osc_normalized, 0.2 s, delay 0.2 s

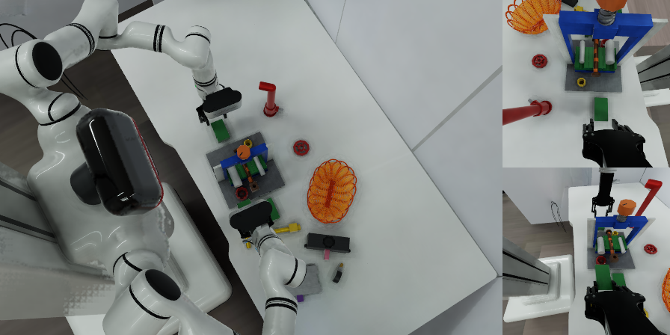R 241 -125 79, 3 49 -87, 100 -8 -1, 36. L 300 182 46, -2 -15 -99, -99 10 0, 46. Camera 144 -314 1347, 13 24 -96, 87 -49 -1

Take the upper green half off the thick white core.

[-0.017, -0.164, -0.043, -0.003, 0.003, -0.002, 1.00, 0.000, 0.000, 0.000, 0.000, 0.000, 0.000, -0.69]
